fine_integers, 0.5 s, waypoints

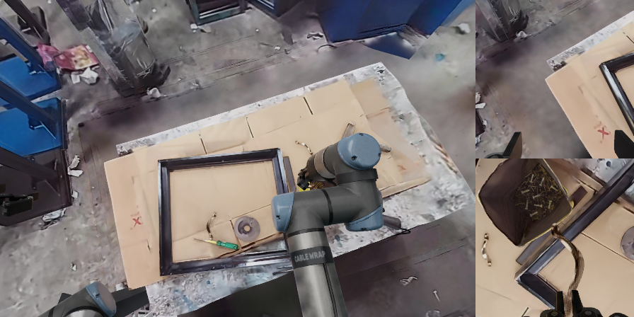R 621 -263 278, 9 17 -98, -91 42 -1, 11. L 374 445 414, 46 0 -89, -1 -100 0, 87. Camera 352 -117 1098, 32 7 -95, 22 -98 0
62120,-26303,27833,-15986,25081,1460,1143,37442,44542,41391,-30523,170,-7376,8723

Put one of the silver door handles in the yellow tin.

64723,-35035,27865,-11766,24466,2734,8,37442,44541,41394,-30522,170,-7376,8725
